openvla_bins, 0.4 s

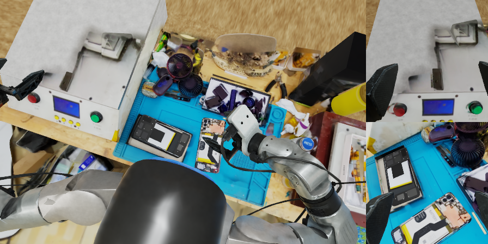R 84 11 572, -66 -33 67, 66 -68 32, 82. L -329 -109 468, 29 -68 68, 94 33 -8, 82. Camera 702, 0 -19 -98

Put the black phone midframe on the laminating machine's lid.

54 130 159 145 146 89 255 129 128 128 128 128 130 255
